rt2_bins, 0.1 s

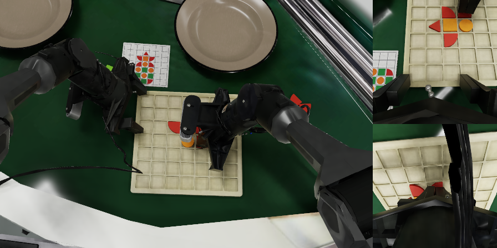R 299 -43 22, -1 31 -95, -100 -1 0, 0. L 344 98 22, 4 -50 -86, -100 -9 0, 76. Camera -7 -1 865, 37 0 -93, 12 -99 5

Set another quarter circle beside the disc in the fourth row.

0 127 128 134 130 125 129 255 128 128 129 129 128 128 23
